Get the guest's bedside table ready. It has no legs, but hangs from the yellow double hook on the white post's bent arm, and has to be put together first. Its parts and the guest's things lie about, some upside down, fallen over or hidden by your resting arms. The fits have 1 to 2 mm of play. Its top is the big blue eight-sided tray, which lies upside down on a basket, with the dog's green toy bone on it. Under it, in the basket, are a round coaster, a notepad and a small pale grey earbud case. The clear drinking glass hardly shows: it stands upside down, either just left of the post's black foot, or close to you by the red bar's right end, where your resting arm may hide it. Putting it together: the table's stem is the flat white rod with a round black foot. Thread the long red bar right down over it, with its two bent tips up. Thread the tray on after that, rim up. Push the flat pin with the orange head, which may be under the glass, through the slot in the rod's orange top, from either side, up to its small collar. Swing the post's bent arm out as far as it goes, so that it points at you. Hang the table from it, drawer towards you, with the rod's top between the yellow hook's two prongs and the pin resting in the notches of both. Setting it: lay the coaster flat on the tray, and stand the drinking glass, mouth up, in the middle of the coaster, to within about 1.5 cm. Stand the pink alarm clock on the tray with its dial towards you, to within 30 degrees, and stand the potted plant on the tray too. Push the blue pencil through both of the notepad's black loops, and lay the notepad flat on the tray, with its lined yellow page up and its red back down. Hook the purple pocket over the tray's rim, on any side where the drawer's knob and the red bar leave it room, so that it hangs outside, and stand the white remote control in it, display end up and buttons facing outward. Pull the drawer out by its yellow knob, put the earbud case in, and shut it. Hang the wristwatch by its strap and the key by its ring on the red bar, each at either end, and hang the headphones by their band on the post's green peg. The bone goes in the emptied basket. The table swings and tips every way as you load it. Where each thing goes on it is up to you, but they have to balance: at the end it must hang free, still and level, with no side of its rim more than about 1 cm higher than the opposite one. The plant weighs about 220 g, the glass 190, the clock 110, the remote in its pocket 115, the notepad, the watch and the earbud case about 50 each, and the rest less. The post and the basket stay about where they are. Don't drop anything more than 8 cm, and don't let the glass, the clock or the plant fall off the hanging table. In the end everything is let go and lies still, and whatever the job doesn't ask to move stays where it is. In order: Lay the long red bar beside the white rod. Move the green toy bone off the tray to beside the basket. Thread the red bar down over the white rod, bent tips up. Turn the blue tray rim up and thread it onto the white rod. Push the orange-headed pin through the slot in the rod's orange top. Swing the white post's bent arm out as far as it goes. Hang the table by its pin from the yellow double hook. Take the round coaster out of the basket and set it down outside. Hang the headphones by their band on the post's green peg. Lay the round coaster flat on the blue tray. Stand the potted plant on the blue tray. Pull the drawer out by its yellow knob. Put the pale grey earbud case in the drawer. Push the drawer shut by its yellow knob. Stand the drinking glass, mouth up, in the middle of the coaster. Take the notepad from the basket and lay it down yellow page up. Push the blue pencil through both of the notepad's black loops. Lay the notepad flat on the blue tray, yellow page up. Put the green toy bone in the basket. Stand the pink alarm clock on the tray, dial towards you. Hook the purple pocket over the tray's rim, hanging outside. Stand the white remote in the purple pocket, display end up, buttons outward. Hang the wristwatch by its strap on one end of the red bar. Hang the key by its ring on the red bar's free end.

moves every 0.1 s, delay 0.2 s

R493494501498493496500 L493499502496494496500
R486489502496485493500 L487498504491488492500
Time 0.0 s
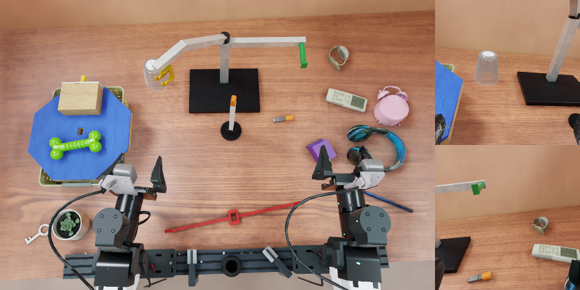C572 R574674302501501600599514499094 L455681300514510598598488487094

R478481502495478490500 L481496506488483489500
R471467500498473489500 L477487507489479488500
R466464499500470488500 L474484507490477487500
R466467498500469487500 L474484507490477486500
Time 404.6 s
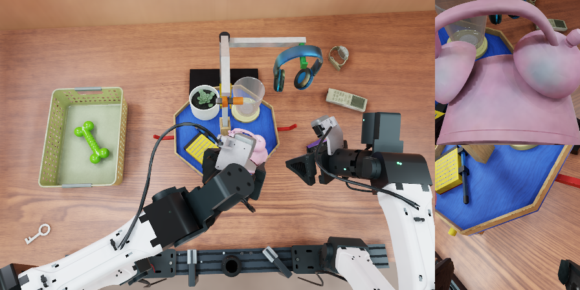C572 R549677296439573531576544547080 L517665294543560568589485457084

R541520502502499482500 L509494514506481506490
R542522500501499482500 L511495514507481505490
R542522499501498483500 L512494514507481505490
R542522499500498483500 L513493514507482505490
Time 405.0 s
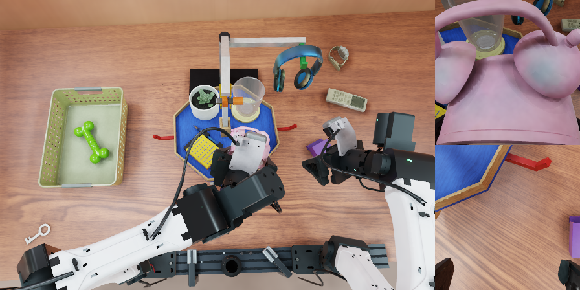C572 R563683297457583534585525546080 L519668297522562575596499472084

R531519498500497488500 L510491512507485502490
R529524500499497488500 L511492513508485502490
R530529501500498488500 L512494513508484503490
R532536500498499487500 L516497515508483505490
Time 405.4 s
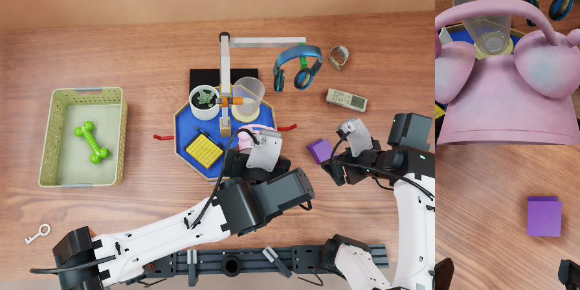C572 R574686298469588536588512546080 L523669299508562578598508483084

R522530495496499492500 L512497512507487502490
R508535498496499496500 L510500518508488500490
R498539503497499499500 L506501521508490500490
R492543502496499501500 L505505523507490503490
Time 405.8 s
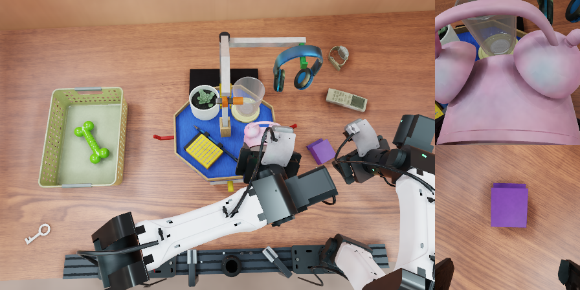C572 R584694301482590539589498546080 L527671302494561579599516495084

R490532497495499503500 L501504518506492503490
R491520493495500503500 L498503520506494501490
R493512493497501503500 L497501521506495499490
R493511494497501503500 L495503522505496500490
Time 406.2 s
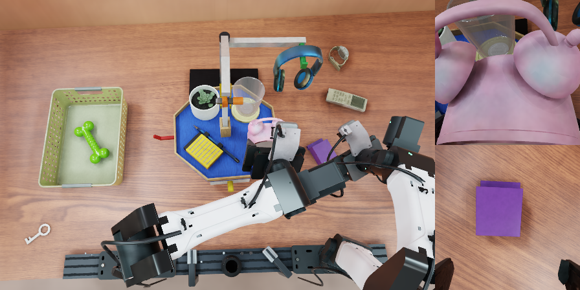C572 R584702303483591537588497547080 L529674306489559580598518500084

R493511494497501503500 L493507518504497504490
R493511494497500503500 L493511514503498505490
R494509495498500503500 L493512512502498506490
R496505497 L493513512502498506490
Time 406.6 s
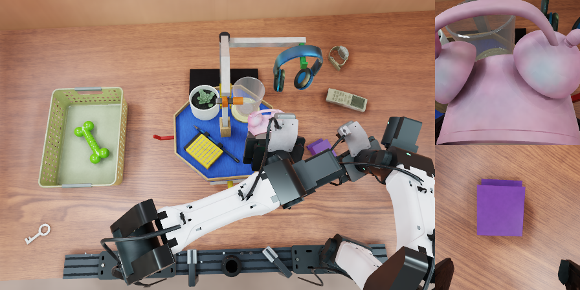C572 R584703302483592536588498547080 L530674311490557581599513503084

R497502499 L494513512502498505490
R497500500 L494513512502498505490
R497500500 L493513511501498505490
R498500500 L494511508501498505490
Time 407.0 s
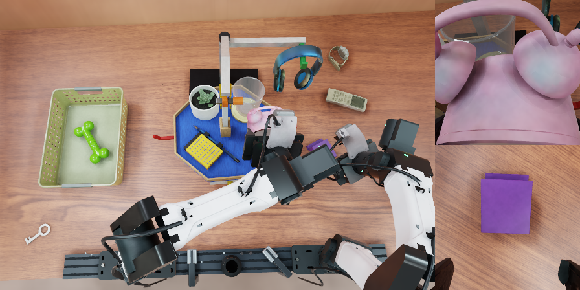C572 R583705302483592535589499546080 L530675313490557582599514503084

L494510505501498505490
L495510504501498505490
L495510504501498504490
L495509504501498504490
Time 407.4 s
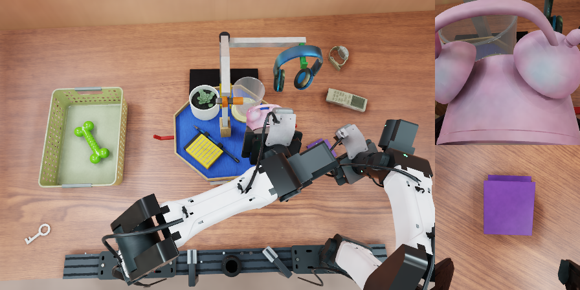C572 R583705302481592535588500547080 L529676314489557582599514503084

L495507504501498504490
L496502503502499502490
L497499502
L498498501
